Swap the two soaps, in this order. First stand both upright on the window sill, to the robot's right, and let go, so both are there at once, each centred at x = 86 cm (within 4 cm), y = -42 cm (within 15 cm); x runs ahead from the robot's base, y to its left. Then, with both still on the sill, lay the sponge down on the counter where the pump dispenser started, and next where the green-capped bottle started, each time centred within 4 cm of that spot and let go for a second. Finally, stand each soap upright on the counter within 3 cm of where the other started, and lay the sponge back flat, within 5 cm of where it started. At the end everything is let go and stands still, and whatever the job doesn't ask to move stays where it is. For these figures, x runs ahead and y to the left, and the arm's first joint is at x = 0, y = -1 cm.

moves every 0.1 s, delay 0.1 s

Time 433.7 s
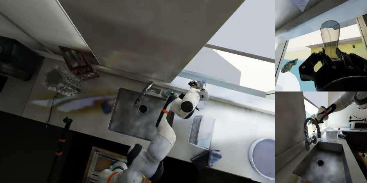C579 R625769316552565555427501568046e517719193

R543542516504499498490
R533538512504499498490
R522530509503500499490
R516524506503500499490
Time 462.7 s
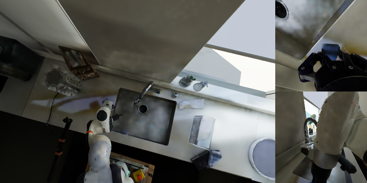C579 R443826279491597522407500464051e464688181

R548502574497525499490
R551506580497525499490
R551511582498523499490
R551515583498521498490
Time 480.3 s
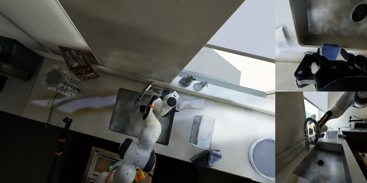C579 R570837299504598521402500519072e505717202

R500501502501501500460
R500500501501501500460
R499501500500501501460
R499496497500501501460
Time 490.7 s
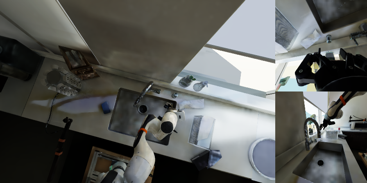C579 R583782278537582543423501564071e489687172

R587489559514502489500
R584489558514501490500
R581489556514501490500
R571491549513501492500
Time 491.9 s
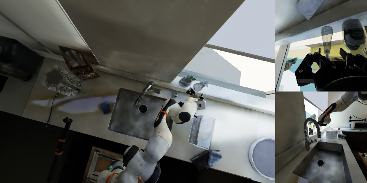C579 R623776304553563557426501567071e511710191

R504499502
R504500501
R503501501
R502501501
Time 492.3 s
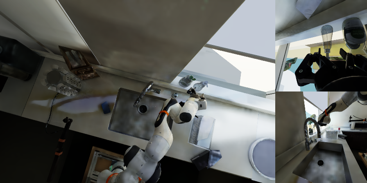C579 R624775304552562559425500566071e512711191

hold
hold
hold
hold
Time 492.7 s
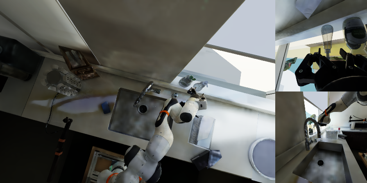C579 R624775305552562559425500566071e513712192

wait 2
R503504504
R507509509
R516519520
R525529530
R531533536
R535534539
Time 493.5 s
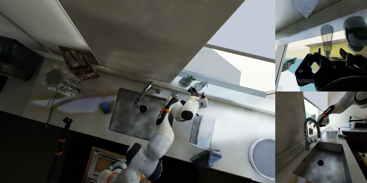C579 R628781310551563559424500566071e516720195

R533530536
R530524534
R523516528
R517510523
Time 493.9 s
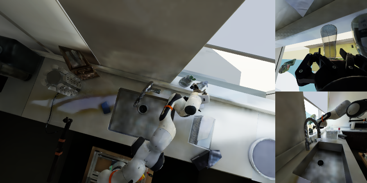C579 R635789317550563559424499566071e521735200

R511504516
R507501511
R504499506
R503498503
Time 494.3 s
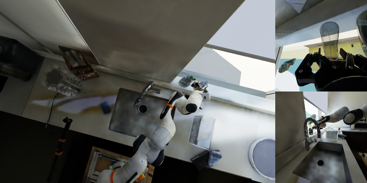C579 R638792321551562560424498565071e523747202

R502499501499502499460
R502500500498502499460
R501501500498502499460
R500501501499502500460
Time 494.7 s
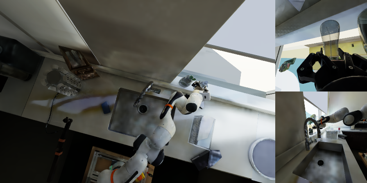C579 R639791321552562559425500566049e523749203

R499501501500501500460
R499502500500500500460
R500497498500500500460
R500493497500500500460
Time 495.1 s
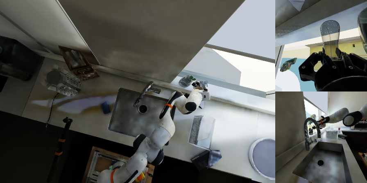C579 R639791322552562559425500567045e523750203

R499484495
R499476493
R498473492
R497473491
R496482491
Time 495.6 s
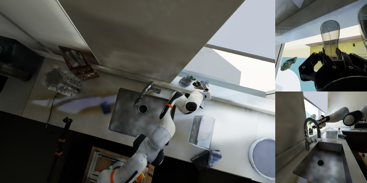C579 R639786322553560559426500567045e523748203

R496489491
R496495492
R495497493
R496497493
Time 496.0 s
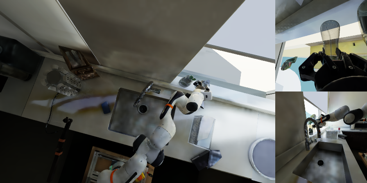C579 R639784321553560559426500567045e523746202

R496496493
R496496494
R495501494
R495509494498499502490
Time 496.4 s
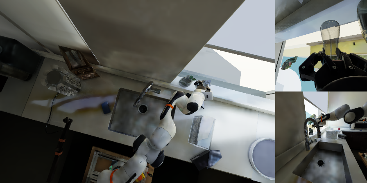C579 R639780321554560560426500567045e523744202

R495516496497499502490
R496518497
R499515499
R500508500
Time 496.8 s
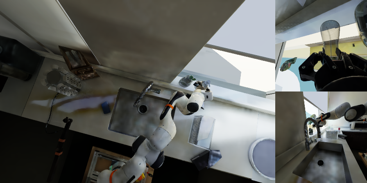C579 R638783319552563558425500566045e522740202

R502501501
R502497502
R502497502
R502497502
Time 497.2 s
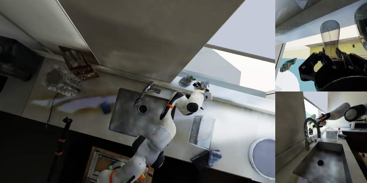C579 R638784319552563558425500566045e522740202

R502498502
R502498502
R502498502
R502499501
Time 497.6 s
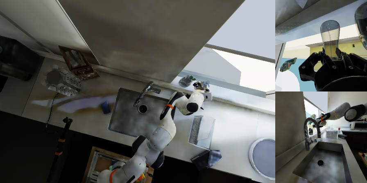C579 R638783319552562558425500566045e522740202

hold
R501502501
R501503501
R501503500
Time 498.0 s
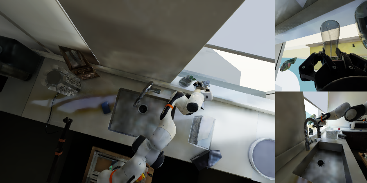C579 R638782320552562559425501566045e522740202

R501502500
hold
hold
hold
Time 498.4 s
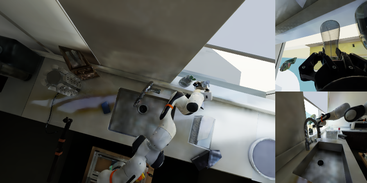C579 R638783320552562559425501566045e522741202

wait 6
R496499495
R492497490501501500490
R486495481501502500490
R478492473
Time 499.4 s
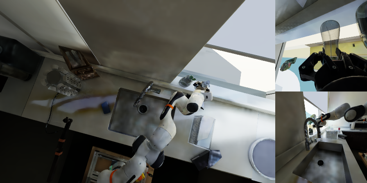C579 R639783319553561559426500567045e522740201

R468489464499503501490
R459486457499503502490
R451484449498503502490
R446484440498504502490
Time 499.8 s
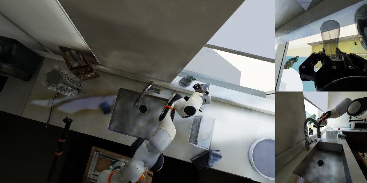C579 R635779313556559558428500569045e517726198

R440485431498504502490
R435485424498505502490
R427488422498504502490
R419490421498503503490
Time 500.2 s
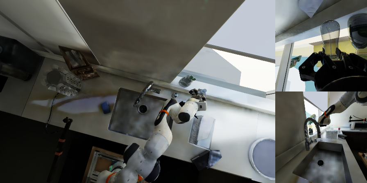C579 R625774298559559555431501572045e508709192

R414499435499500503490
R411507448499497503490
R412521474499492503490
R414532495499487502490
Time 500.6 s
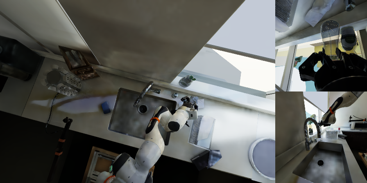C579 R608774287558560555431501572045e499697184

R420541518499483501490
R429546531499480499490
R439548538500480499490
R446550543501481499490
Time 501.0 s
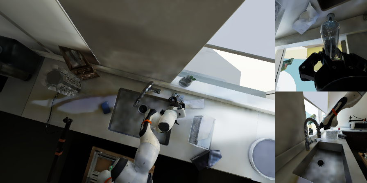C579 R587786294547563562420500560045e500695181

R458551538502485499490
R467549533503488499490
R478544525503492499490
R484540519503494499490
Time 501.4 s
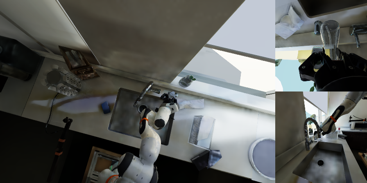C579 R576802303537564567413500549045e507703187

R489531513503495498490
R490525510503496498490
R491516508503496498490
R491510507503496498490
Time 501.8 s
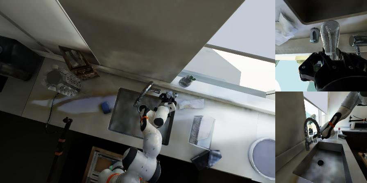C579 R574814306536564568412499547045e511710191

R490506506503496498490
R490503505502496498490
R489503503502497498490
R488503502501497498490
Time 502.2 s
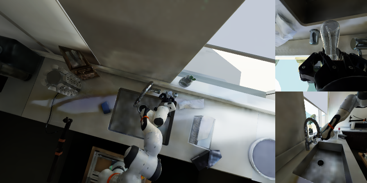C579 R575816307536563569412499547045e513713193

R488503502501497499490
R488503502501497499490
R488503502501497499490
R488503502501497499490
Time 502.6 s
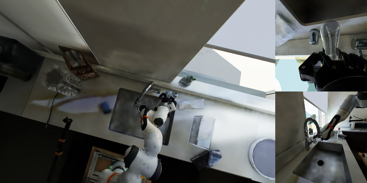C579 R575816307536562569412499547045e513713193

R488503501501497499517
R489503500500498500517
R492503498500498500517
R495501497500499500512
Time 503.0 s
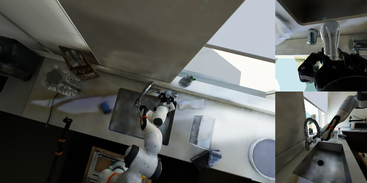C579 R573817308535562571410500545056e513714193

R499496497
R501494498
R502494498
R502495498
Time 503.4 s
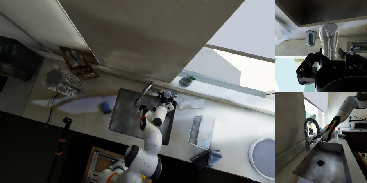C579 R572818308535561571410500544063e513714194

R502495498
R501496498
R500496498
R499498499
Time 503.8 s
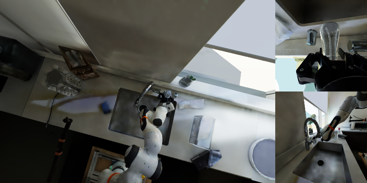C579 R573817308535561571410500544063e513714193

R498500499
R498501499
R498502499
hold
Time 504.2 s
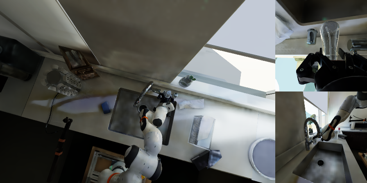C579 R572817307535561571410500544063e513714193

hold
hold
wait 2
R498496495
R496492490
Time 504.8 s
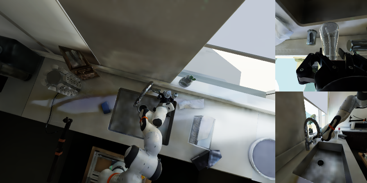C579 R572817307535561571410500544063e513713193

R489481477
R483471465
R479451456499502500500
R477435450499504500500
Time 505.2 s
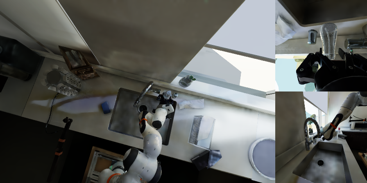C579 R570813302534562571410500544063e511708189

R483419456499506500500
R488411463498507501500
R503412479498508501500
R517416494499509501500
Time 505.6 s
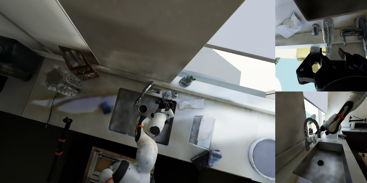C579 R566791293537562569412500547063e500693177

R534429514500508501518
R548440533501507500518
R556452548502505500515
R561461557502504500506
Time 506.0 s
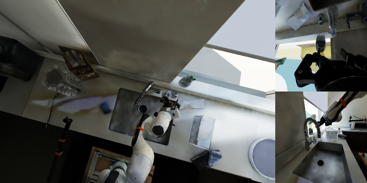C579 R576767293543564564416501555081e491687170

R556472557503503500500
R551480556503502499500
R540488548503501499500
R531493542503501500500
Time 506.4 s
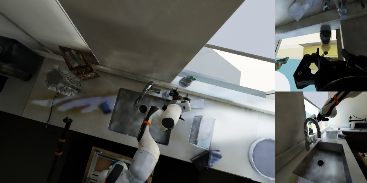C579 R589757303545563563418501557081e495690175

R520497533
R513499526
R508501521
R506502518
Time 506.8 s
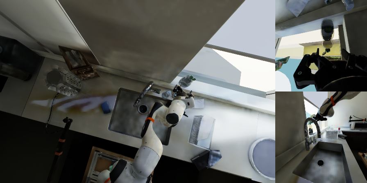C579 R593756307545563563418501557081e498693179

R505502517
R504502516
R504500512
R504498507
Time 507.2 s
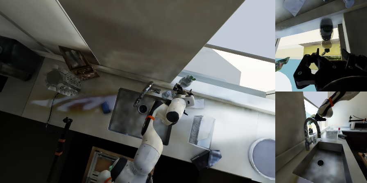C579 R594758311544563564418499558081e499695182

R503497502
R502497498
R500497497
R499499497
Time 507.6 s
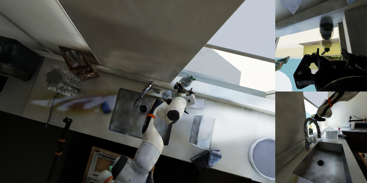C579 R595757312545562564418499557081e499696183

R498499497
R498499497
R498499497
R498499497
R498499497
R498499497
R498499497
R501504502
R505509507
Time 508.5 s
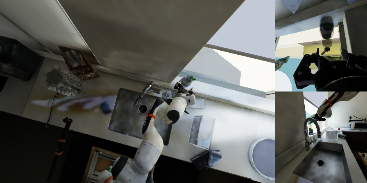C579 R595757312545562565418500557081e499696183

R513519519
R522529531
R530536542
R535539549
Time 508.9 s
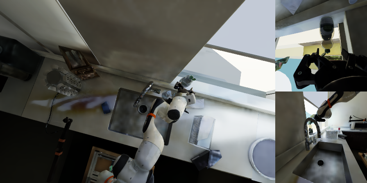C579 R597761315545562564418500557081e502700186

R533535548
R530530544
R524521536
R519515530
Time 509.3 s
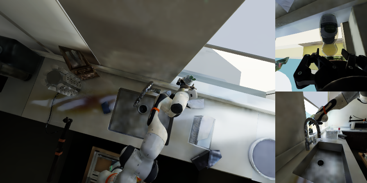C579 R604771324545562564418499557081e508710194

R513509522
R509505517
R506504513
R505504510
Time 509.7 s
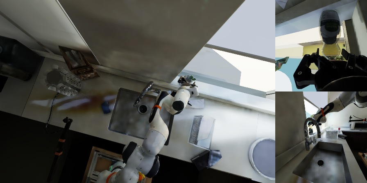C579 R607772327545561565418499557081e510715197

R504505509499500500460
R504506508499500500460
R504505507499500499460
R504502506500500499460
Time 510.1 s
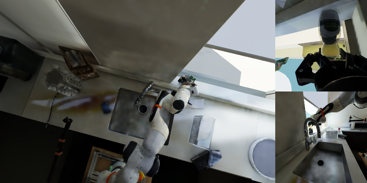C579 R607772329544562565418499557066e511717198

R503502503500500500460
R502502501500500500460
R501497498500500500460
R500492496
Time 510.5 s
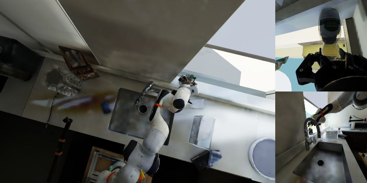C579 R608772330545561565418500557065e511718199

R499482494
R498473492
R498469491
R498465490
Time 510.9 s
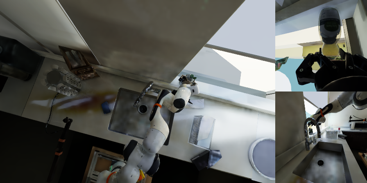C579 R608772330544562564418500557065e511718199

R497468491
R496473491
R496478492
R497481492
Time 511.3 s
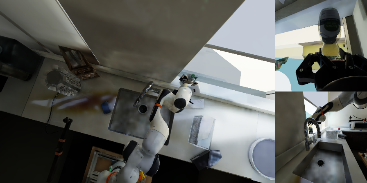C579 R608768329545562564418500557065e510717198

R497482492
R497482492
R497483492
R496488492
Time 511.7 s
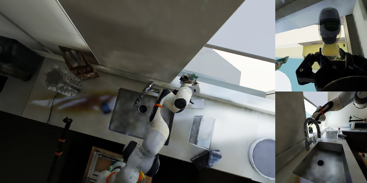C579 R608765329545561565418500557065e510716197

R495495494
R495501496
R496504499
R498504500
